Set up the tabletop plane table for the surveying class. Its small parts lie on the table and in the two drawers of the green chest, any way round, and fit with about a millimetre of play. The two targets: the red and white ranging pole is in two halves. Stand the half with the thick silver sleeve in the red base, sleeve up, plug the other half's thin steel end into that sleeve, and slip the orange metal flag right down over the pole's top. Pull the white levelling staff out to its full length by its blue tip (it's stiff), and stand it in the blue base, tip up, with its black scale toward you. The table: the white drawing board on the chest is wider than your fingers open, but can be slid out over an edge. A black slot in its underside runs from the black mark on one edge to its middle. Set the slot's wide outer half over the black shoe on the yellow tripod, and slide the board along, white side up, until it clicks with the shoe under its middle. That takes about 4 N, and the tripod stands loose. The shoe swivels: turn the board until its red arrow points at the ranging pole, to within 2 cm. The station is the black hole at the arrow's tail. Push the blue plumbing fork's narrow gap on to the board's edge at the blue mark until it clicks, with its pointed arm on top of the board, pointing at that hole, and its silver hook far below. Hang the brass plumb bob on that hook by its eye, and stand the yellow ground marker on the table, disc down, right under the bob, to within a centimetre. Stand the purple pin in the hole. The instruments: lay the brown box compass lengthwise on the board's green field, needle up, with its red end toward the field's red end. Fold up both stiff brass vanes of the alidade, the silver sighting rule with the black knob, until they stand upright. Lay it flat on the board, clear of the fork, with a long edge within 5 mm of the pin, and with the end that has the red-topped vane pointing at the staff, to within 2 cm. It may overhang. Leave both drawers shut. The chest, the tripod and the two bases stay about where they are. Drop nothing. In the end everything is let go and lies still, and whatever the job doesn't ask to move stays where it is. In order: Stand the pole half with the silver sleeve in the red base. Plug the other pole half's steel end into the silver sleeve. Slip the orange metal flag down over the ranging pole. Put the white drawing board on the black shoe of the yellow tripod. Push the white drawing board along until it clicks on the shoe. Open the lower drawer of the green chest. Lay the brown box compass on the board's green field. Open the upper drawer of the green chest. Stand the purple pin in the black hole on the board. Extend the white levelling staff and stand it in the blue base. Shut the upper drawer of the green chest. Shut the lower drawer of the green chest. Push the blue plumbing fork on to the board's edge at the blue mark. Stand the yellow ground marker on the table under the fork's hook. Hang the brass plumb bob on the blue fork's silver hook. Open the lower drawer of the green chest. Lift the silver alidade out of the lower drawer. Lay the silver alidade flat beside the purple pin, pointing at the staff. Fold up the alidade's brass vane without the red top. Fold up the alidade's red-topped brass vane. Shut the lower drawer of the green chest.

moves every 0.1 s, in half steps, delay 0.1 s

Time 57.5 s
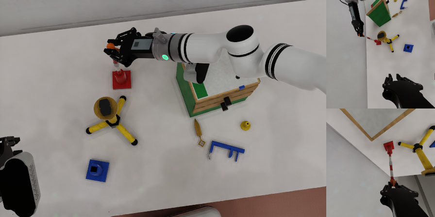C575 R469680339417551524472499404018e568605288 L424677280496585553508553416022e396583201

R500508500
R500504500
hold
hold
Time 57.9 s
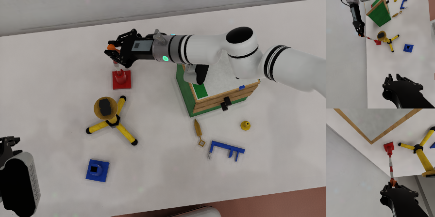C575 R469681339417551524472499404018e568607288 L424677280496585553508553416022e396583201

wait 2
R500500500500502502537
R500500500500502500537
R500504500500500500530
R500500502500500500511
hold
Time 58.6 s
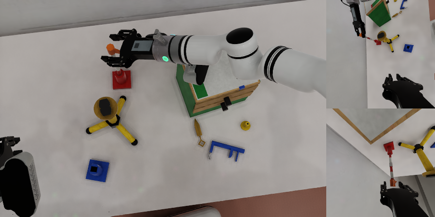C575 R469681339417551524471499404053e568607288 L424677280496585553508553416022e396583201

hold
hold
hold
R510492499
R519486496
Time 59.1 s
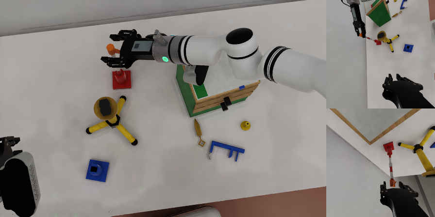C575 R469681338417551524472499404053e570606288 L424677280496585553508553416022e396583201

R531480495
R539478492
R550480499498510498500
R560486506496518498500
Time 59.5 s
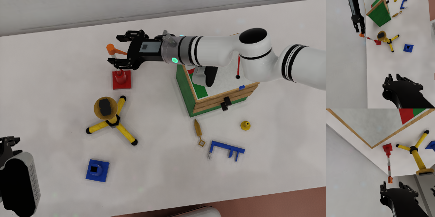C575 R476677336418551525470499405053e578602288 L424677280496585553508553416022e396583201

R567494513492526495500
R574502520489534493500
R572502520487536491500
R573506518485536490500
